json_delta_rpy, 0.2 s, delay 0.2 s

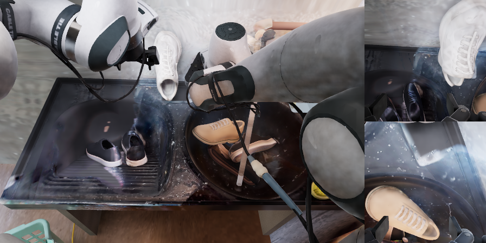R 584 -124 69, 26 -2 -96, 86 -44 25, 89. L 569 137 231, 43 3 -90, 4 -100 -1, 89. Camera -2 7 707, 61 -2 -79, -1 -100 2

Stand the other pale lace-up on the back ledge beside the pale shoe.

{"right": {"position": {"x": -3.2, "y": -7.1, "z": -10.4}, "rotation": {"roll": -1.2, "pitch": 3.7, "yaw": 7.1}}, "left": {"grip": 1.00}}
